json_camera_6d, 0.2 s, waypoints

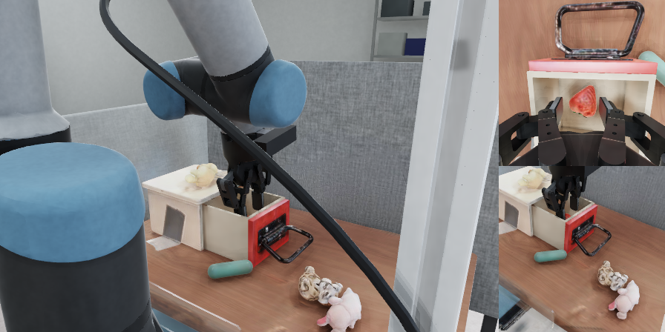R 1 78 701, 8 91 40, -58 37 -72, 44. Camera 354, 0 -96 -30
{"arm": {"position": [0.001, 0.078, 0.701], "rotation": [0.809, 0.176, -0.560, -0.582, 0.370, -0.724], "gripper": 0.044}}

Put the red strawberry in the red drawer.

{"arm": {"position": [0.000, 0.071, 0.697], "rotation": [0.809, 0.170, -0.562, -0.581, 0.368, -0.725], "gripper": 0.043}}
